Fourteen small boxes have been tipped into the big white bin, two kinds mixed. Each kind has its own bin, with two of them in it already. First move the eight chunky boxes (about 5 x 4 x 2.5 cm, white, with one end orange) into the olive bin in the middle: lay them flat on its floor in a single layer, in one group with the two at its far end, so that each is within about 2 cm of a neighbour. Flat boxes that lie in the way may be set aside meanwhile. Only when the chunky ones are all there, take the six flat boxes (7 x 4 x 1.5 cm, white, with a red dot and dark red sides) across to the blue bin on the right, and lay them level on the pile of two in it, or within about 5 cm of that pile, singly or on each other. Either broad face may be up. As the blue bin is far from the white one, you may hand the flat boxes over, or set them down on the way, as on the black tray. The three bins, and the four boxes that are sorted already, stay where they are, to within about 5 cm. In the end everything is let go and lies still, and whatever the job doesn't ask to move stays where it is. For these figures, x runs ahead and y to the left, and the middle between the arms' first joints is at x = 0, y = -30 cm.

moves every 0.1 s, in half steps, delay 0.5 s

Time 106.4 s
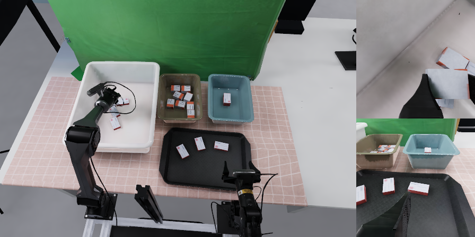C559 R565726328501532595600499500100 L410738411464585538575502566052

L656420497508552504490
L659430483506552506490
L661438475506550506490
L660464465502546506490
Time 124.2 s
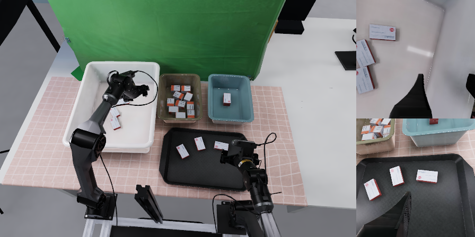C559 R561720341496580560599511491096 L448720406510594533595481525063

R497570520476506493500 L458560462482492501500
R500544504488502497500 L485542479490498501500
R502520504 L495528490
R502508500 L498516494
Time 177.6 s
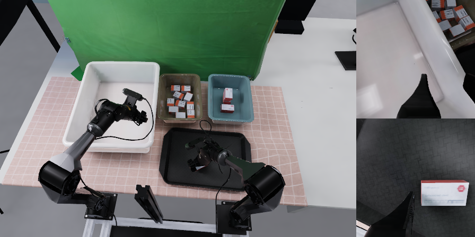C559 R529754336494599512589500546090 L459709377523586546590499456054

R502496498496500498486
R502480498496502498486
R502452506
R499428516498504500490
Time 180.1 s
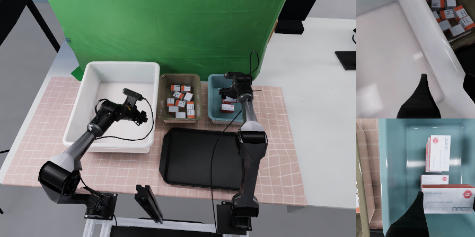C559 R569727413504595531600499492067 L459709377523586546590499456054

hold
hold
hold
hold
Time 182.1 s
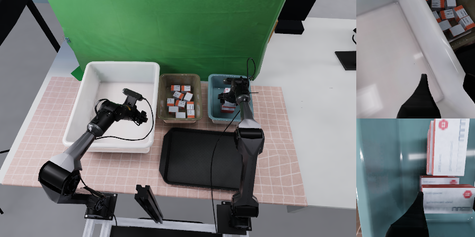C559 R570742415502597523600500491067 L459709377523586546590499456054

R500504502
R500504502502502498521
R500506502502502498521
R498506500500502498514
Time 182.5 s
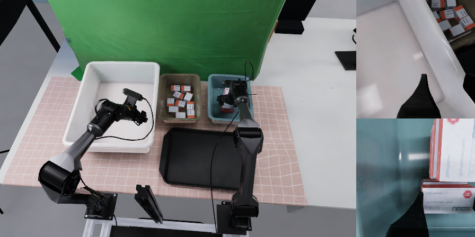C559 R569746415502597523600500492067 L459709377523586546590499456054

hold
R498486496
R500470494
R499442486
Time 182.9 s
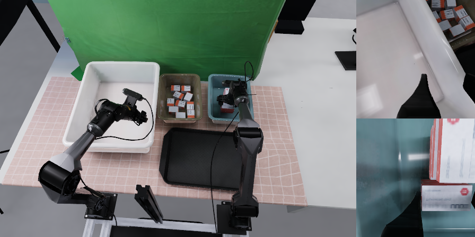C559 R569747416503597523600499491078 L459709377523586546590499456054

R497418478500498498500
R495396456506498498500
R496388438508500500500
R496406436508500500500
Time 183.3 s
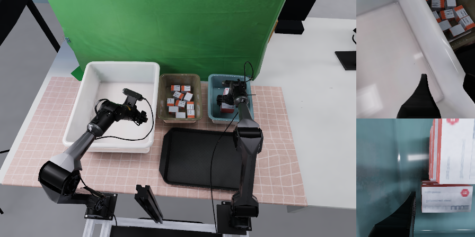C559 R569747416503597524600499490085 L459709377523586546590499456054

R497430444508500500500
R496460464
R497480482
R498490494
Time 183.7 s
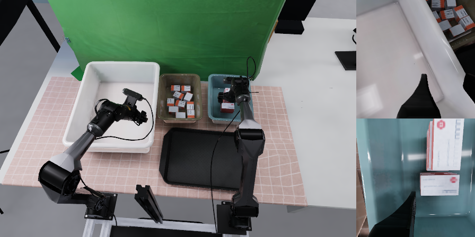C559 R569735412504597524600499490085 L459709377523586546590499456054

R500494498
R500492498
R498492498
R498492498
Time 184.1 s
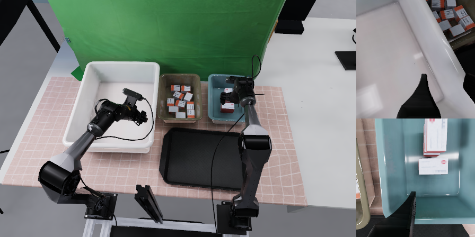C559 R569725404504596527600499491085 L459709377523586546590499456054

R500494500
hold
hold
hold
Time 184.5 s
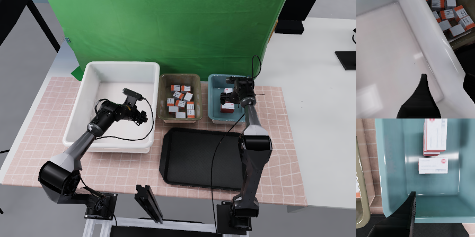C559 R569725403504596527600499491085 L459709377523586546590499456054

hold
hold
hold
hold
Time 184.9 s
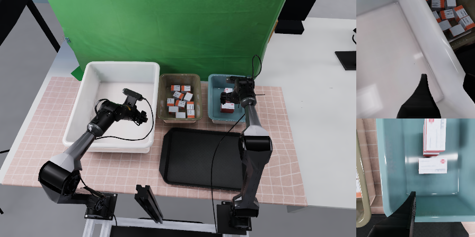C559 R569724403504596528600499490085 L459709377523586546590499456054

hold
hold
hold
hold
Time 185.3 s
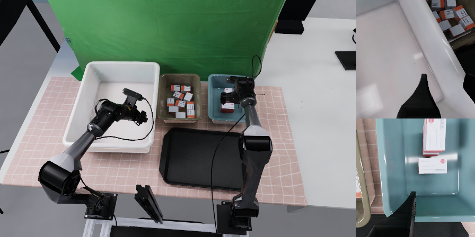C559 R569724403504596528600499490085 L459709377523586546590499456054

hold
hold
hold
hold
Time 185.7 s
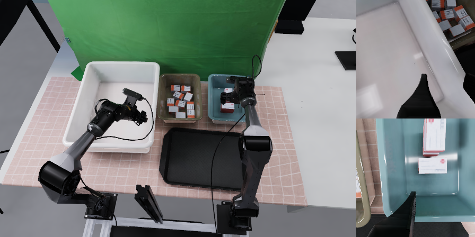C559 R569724403504596528600499490085 L459709377523586546590499456054

done
